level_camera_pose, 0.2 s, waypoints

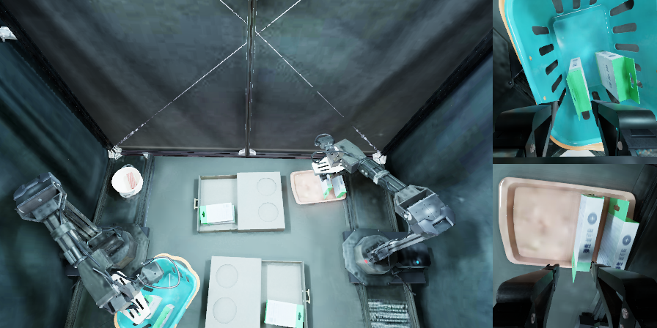R 333 1023 452, 6 100 -3, 97 -5 24, 34. L -310 956 15, 4 100 -1, 71 -3 -70, 34. Camera 1138, 1 90 45, 100 -1 0
R583756363506600497597495524034 L423739254504600499571497430034

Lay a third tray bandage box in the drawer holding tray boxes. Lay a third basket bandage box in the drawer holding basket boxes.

R586758365507600497598493517033 L422741252502600500578499437033
